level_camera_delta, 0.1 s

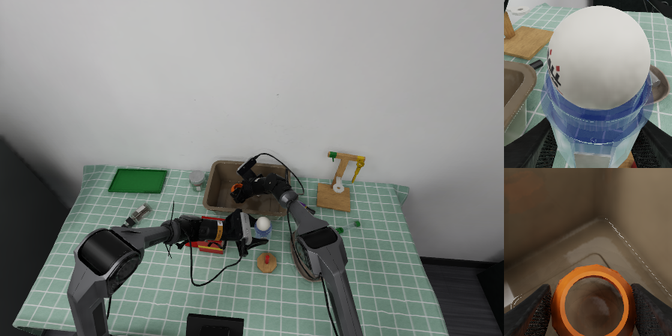R -40 828 599, -56 72 42, 61 1 79, 58. L 40 752 382, 91 40 14, 15 2 -99, 49. Camera 872, 1 76 65, 100 -1 0

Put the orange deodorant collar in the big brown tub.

R495511505502501501460 L500500500500500500458
